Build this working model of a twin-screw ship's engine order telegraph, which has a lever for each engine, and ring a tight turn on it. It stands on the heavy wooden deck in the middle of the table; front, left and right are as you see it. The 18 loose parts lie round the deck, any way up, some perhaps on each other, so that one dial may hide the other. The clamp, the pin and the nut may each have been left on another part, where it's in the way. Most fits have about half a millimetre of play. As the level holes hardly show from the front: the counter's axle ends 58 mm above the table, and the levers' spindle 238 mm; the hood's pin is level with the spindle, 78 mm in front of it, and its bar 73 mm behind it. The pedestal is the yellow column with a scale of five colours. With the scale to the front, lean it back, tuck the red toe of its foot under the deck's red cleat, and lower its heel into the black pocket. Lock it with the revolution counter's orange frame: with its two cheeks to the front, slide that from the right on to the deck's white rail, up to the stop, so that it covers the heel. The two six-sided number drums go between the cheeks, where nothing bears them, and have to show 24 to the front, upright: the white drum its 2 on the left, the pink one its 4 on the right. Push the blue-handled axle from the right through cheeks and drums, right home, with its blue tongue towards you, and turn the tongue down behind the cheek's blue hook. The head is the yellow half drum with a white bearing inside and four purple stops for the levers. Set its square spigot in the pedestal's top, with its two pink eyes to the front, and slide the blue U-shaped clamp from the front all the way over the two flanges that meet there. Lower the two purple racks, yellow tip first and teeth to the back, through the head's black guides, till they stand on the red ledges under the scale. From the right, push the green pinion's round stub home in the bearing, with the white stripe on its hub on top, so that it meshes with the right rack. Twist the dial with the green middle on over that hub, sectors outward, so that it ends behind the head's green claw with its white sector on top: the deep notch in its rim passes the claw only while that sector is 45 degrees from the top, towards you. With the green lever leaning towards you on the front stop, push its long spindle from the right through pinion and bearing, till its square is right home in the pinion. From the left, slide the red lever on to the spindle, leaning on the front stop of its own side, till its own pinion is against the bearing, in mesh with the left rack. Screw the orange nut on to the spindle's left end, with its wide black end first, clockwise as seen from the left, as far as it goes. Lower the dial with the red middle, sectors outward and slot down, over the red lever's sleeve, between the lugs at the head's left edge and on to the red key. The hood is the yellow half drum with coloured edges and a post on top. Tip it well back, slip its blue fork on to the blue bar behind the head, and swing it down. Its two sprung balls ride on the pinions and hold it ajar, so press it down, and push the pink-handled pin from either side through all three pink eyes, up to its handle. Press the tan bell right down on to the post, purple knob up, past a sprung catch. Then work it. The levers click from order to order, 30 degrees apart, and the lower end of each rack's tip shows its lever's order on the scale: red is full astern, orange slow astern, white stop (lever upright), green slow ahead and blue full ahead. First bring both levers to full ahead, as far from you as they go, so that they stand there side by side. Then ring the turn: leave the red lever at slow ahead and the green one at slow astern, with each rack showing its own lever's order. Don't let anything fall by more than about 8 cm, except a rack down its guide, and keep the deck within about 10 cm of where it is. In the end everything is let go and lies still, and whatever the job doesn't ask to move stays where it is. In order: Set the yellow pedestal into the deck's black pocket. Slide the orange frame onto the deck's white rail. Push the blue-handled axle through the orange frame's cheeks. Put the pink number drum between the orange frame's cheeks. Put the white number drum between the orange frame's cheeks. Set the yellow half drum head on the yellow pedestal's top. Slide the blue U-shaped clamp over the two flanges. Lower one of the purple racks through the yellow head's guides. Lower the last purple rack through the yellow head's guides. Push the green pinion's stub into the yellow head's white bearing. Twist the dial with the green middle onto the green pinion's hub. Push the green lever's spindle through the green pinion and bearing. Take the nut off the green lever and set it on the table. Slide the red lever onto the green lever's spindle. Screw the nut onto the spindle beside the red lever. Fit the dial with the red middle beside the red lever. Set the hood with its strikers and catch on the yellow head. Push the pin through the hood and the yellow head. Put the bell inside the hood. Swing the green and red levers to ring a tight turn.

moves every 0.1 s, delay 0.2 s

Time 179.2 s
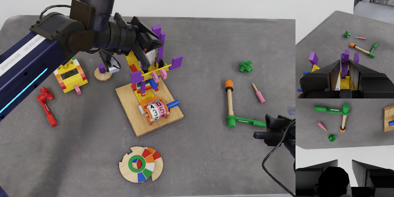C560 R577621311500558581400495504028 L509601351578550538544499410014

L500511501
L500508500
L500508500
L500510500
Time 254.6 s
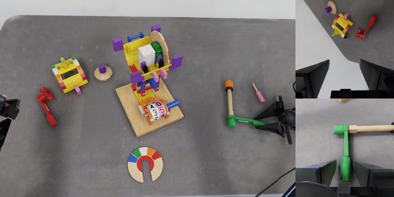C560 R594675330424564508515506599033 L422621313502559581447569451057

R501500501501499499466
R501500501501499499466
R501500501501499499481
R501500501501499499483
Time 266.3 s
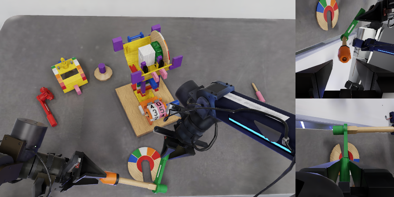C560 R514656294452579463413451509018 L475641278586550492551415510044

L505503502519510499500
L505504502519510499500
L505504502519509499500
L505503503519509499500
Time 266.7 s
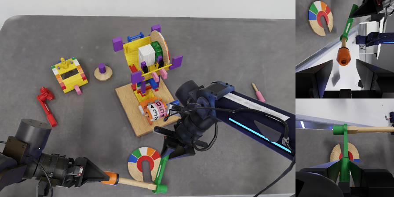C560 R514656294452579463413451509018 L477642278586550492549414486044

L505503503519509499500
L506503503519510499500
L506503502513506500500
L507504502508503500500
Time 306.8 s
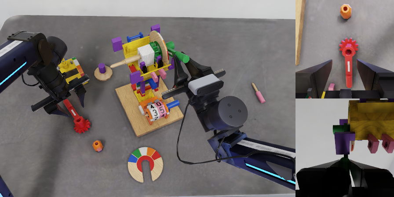C560 R520606346459478588410498457018 L447656331522596484420508440047

L497507495494499504500
L497504497496499504500
L497501498498499503500
L496501498498500502500
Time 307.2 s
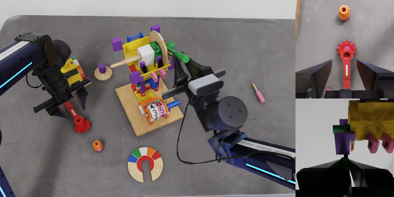C560 R520606346459478588410498457018 L447659330520596479421503439047

L496501498
L496501498
L497500499
L498500499
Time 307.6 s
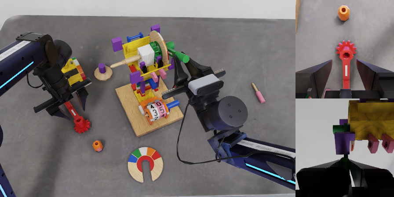C560 R520606346459478588410498457018 L447659329519596477421501439047

hold
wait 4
L501508498
L503516496
L504518497
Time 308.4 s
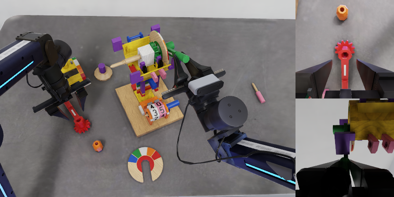C560 R520606346459478588410498457018 L446659329518596477421500439047

L505516499
L504513500
L504511500
L503507500
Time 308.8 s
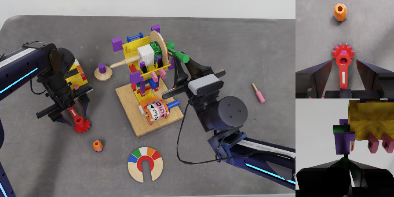C560 R520606346459478588410498457018 L447665327518595476421499439047

L502503501
L502501501501500500460
L502501501501500500460
L502501501501500500468
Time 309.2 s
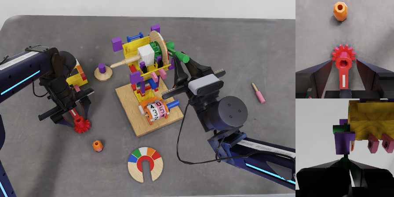C560 R520606346459478588410498457018 L448668327518596476421499439040

L501501501501500500471
L501500500500500500471
L501500500500500500471
L501493500
L501486500
L501474500
L500466499
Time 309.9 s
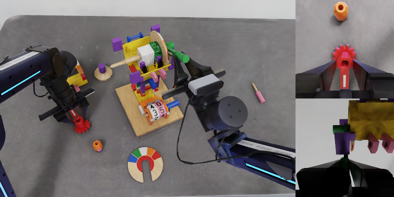C560 R520606346459478588410498457018 L448667327517596477421499439030

L500476497
L499489496
L500496497
L500497499
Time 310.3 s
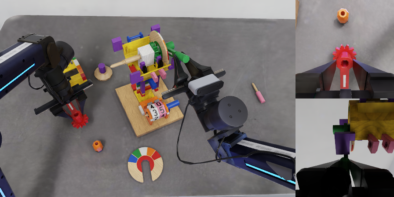C560 R520606346459478588410498457018 L448659327517596478421500439030

L500497499
L500497499
L500498499
hold
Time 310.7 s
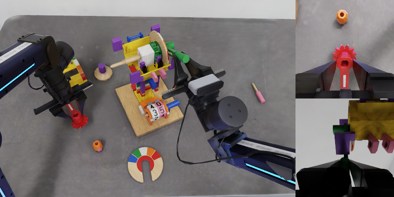C560 R520606346459478588410498457018 L448658327517596477421499439030

hold
hold
L504500507505504495490
L507502513511508491490
L510502516515511489490
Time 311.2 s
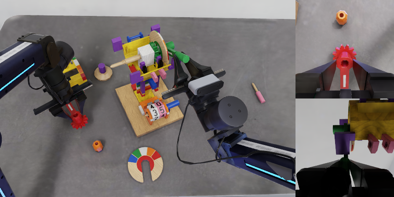C560 R520606346459478588410498457018 L448658327517596477421500439030

L510501516516512489490
L510498515516512490490
L510497515516512490490
L510495514517512490490
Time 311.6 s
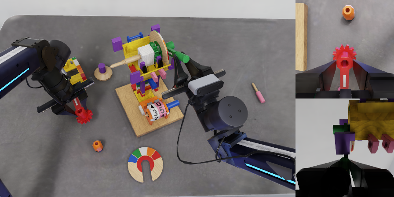C560 R520606346459478588410498457018 L451658331527596490415519450030

L509494514518513490490
L509491513518513491490
L509490513519512492490
L509489512519512492490
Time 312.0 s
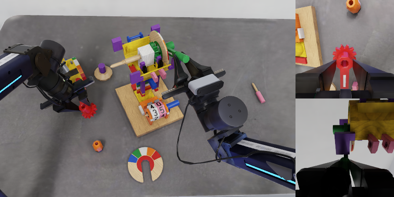C560 R520606346459478588410498457018 L454656335538593503413536467030

L508489513520512492490
L507488512520512493490
L507486512520513494490
L507485511521513494490
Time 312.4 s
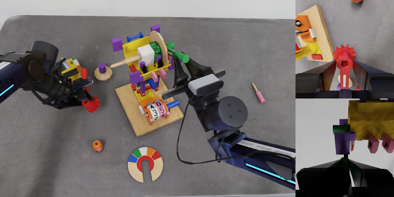C560 R520606346459478588410498457018 L456653337546588515414548485030

L507485510521512494490
L507484510521512495490
L507483510522512496490
L506483509522512496490
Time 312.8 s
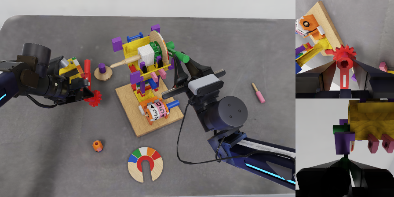C560 R520606346459478588410498457018 L458648340555579528417555510030

L505482508522512496490
L505481508523512497490
L505481507523511497490
L505481505523511498490
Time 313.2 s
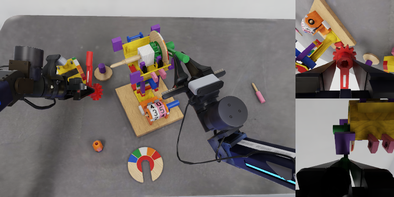C560 R520606346459478588410498457018 L459643342562569538422553533030

L504481505523511499490
L504481504524511499490
L504481503524511499490
L504481502524511500490
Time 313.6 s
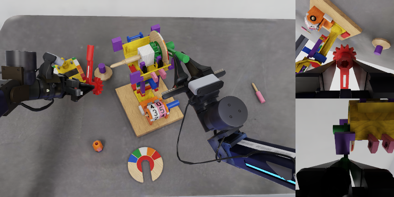C560 R520606346459478588410498457018 L460638343568558545428543553030

L503480501524510501490
L503481500524510501490
L503481500524510501490
L503482499523510502490
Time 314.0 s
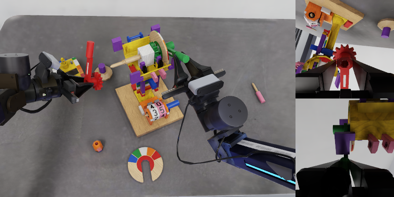C560 R520606346459478588410498457018 L461633343573546551434527570030

L502482498524509502490
L502482496524509503490
L502483496524508503490
L502483495524508503490
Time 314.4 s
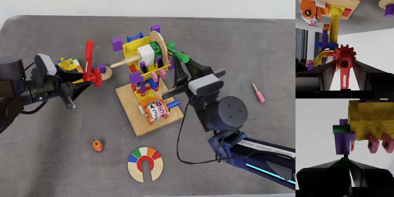C560 R520606346459478588410498457018 L461628342577535553441507580030

L502484495524508504490
L502485495524508504490
L502486494524508504490
L502487493523507505490
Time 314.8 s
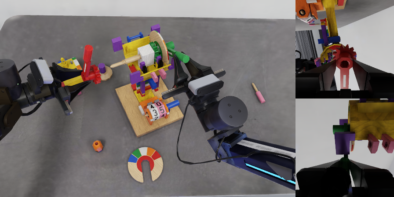C560 R520606346459478588410498457018 L461624341580524555448483584030

L502486493524507505490
L502488493524507505490
L502489493523506505490
L502491493523505506490
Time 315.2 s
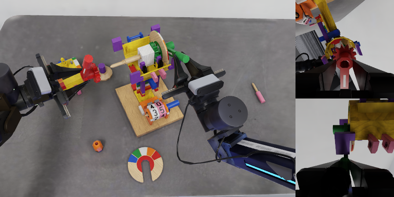C560 R520606346459478588410498457018 L462620339583515553456459580030

L502492494523505506490
L503493495523505506490
L504494496523505507490
L508495499522505506490
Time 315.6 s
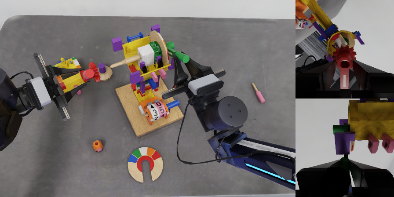C560 R520606346459478588410498457018 L462618337586507551464437569030

L511497501520505506490
L512498502514503504490
L511497502509502502490
L509497503507501501490
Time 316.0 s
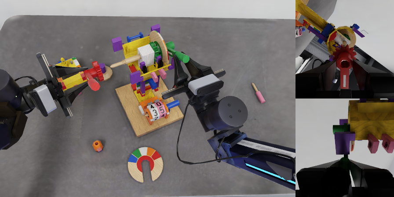C560 R520606346459478588410498457018 L465618337588502547473421554030

L507497504505500501490
L507498504505500501490
L507498504504500501490
L506499504504500501490
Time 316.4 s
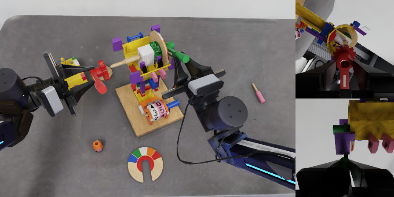C560 R520606346459478588410498457018 L469617338589501546475417550030

L503498502503500500490
L501498501
L500497500
hold
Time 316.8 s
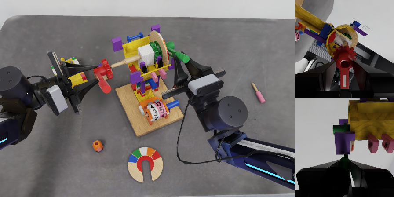C560 R520606346459478588410498457018 L470618339589501545476416548030

hold
hold
hold
hold
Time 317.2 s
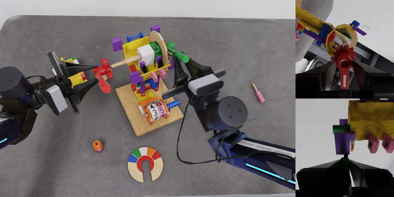C560 R520606346459478588410498457018 L470617339589500545476415547030

hold
hold
hold
L504500502
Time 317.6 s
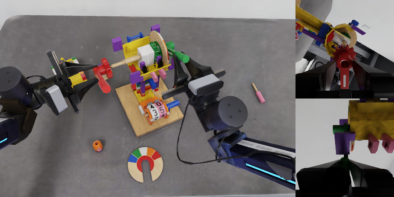C560 R520606346459478588410498457018 L470617339589499545476415547030

L507500504500501500490
L510499506
L511499507
L513499507
L514500508
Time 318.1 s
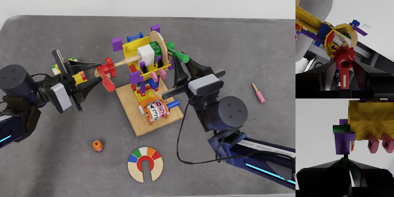C560 R520606346459478588410498457018 L473617341590499545476415547030

L509500505
L507500505
L508500505
L508500504
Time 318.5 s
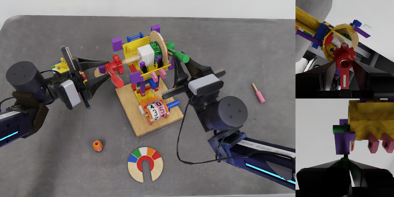C560 R520606346459478588410498457018 L477617343590499545476415548030

L507500503
L507500503
L505500502
L505500501
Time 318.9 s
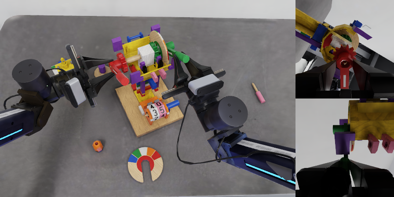C560 R520606346459478588410498457018 L480617344589499545476415547030

L507500501500501500490
L506500501
L503500500
hold
